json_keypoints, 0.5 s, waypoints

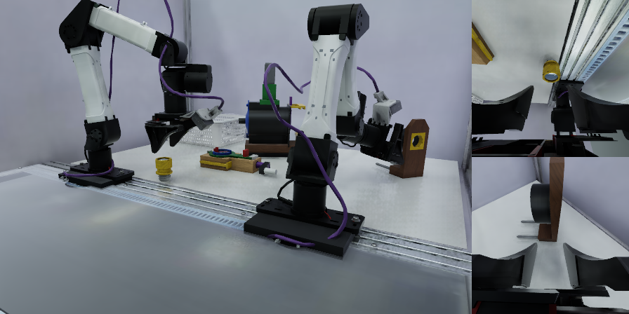R 419 -402 65, 75 -61 -27, -64 -77 -2, 59. L 76 125 101, 2 -1 -100, -99 -12 -2, 78. Camera -598 -497 284, 83 50 -23, 51 -86 0
{"right": {"points": [329.8, -328.9, 96.9, 444.6, -371.6, 65.6, 394.1, -432.6, 64.1]}, "left": {"points": [73.6, 126.0, 220.8, 27.1, 119.2, 100.0, 124.1, 131.1, 101.6]}}

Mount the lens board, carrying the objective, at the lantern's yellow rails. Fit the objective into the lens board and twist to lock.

{"right": {"points": [329.7, -333.3, 99.7, 442.3, -382.9, 71.0, 388.8, -441.0, 70.1]}, "left": {"points": [73.6, 126.0, 220.7, 26.9, 119.2, 100.0, 124.3, 131.1, 101.6]}}
